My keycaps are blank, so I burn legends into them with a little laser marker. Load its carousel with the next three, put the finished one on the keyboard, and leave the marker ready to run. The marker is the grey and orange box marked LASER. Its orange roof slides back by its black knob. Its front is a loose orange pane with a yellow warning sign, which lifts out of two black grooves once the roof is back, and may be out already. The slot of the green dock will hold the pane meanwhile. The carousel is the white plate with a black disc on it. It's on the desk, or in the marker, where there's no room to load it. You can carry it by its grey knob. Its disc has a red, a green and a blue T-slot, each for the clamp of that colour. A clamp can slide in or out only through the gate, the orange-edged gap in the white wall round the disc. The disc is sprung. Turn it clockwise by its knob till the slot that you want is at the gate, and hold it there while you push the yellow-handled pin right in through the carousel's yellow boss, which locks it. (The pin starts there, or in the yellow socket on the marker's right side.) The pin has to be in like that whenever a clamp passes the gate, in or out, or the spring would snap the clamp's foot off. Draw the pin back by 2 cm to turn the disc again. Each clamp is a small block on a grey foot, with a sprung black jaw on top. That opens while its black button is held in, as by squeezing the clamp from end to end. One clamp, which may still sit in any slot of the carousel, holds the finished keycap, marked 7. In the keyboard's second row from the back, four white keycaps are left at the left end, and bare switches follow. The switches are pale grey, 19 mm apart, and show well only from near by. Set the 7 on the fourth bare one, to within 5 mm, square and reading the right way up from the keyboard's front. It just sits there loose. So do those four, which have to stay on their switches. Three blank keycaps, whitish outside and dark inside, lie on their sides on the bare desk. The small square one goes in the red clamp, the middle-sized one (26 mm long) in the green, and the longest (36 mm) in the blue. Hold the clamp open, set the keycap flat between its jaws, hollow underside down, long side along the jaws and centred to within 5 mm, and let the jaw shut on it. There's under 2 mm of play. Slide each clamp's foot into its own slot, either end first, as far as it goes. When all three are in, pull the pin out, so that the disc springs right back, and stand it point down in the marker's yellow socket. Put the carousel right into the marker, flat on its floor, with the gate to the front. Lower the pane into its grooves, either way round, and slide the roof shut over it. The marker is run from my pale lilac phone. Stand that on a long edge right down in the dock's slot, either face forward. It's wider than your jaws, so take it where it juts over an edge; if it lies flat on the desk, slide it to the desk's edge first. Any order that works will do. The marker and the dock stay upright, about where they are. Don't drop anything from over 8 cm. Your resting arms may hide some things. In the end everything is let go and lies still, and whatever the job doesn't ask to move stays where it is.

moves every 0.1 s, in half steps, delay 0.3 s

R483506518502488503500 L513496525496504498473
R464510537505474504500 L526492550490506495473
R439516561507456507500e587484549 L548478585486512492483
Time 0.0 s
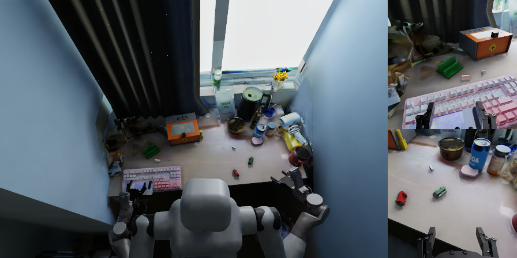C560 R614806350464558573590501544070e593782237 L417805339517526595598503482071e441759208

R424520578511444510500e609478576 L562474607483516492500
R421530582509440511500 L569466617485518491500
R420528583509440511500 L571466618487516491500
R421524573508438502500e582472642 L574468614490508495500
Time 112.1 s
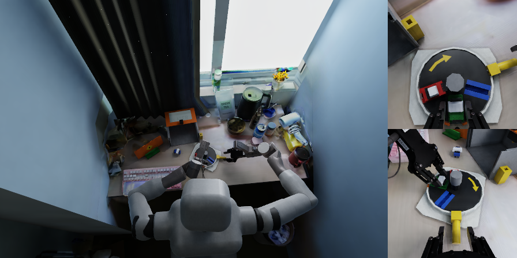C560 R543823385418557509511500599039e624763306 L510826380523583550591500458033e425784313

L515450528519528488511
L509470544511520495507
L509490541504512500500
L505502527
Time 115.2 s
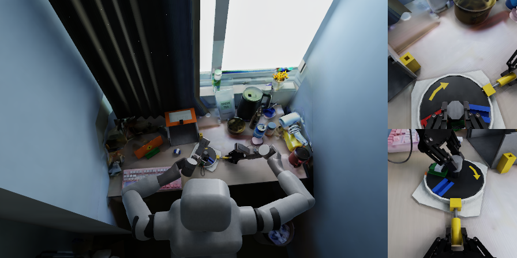C560 R546831385418557509511500599016e622766306 L515821390539571559583500445026e418779315

L501502497500544500490
L496502500498556501490
L494502501499560503490
L493502500499562503490
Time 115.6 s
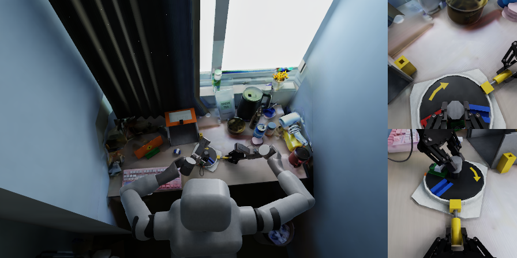C560 R546831385418557509511500599016e622766306 L516821389546571554576500435026e416775316

L493502500501562502490
L492502503501562502490e510454534
L493502504501562502490e529466539
L496500505501560502490
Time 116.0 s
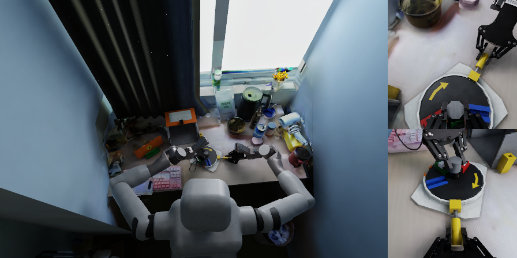C560 R546831385418557509511500599016e622766306 L516821389565571528541499409026e409761323

L496502505501562502490
L497502507501550502490
L500502507501538502490
L500502507501520502490
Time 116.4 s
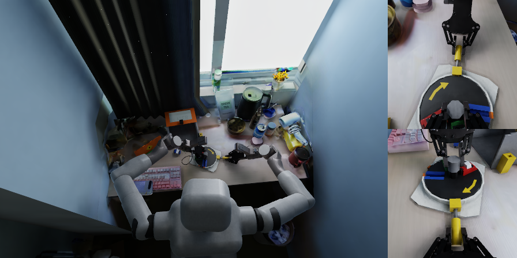C560 R546831385418557509511500599016e622766306 L516821387571570496495500400026e414754330

L500502507
hold
hold
hold
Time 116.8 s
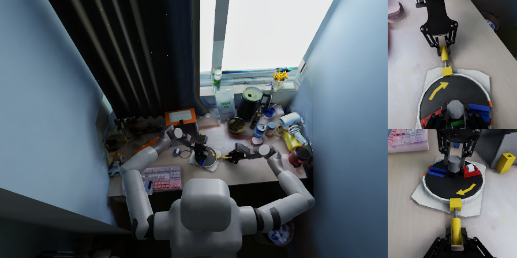C560 R546831385418557509511500599016e622766306 L516821388568571480473500404026e423751336

L500500500500498500490
L500500500500496500490
hold
hold
hold
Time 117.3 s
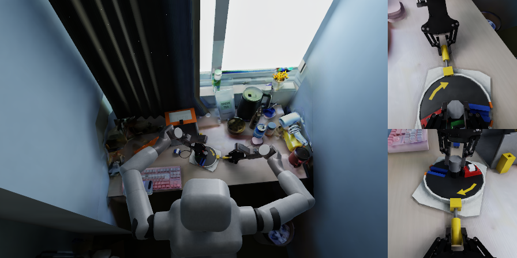C560 R546831385418557509511500599016e622766306 L515821388568571481473500404026e423751336

hold
R491498501
R485498502501498497490
R478496502
R475498501
R475498501
